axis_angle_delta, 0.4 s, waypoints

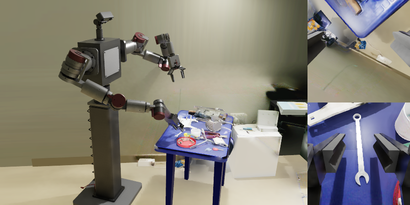R 491 56 39, 21 65 -73, 95 -31 0, 39. L 369 462 265, 28 0 -96, -64 -75 -19, 82. Camera 940 -1676 883, -32 88 -34, 94 34 0

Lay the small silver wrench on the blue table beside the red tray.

right position: 0.1 0.6 -1.9; rotation: 0.84 0.03 -0.54 0.4; gripper: 3.0
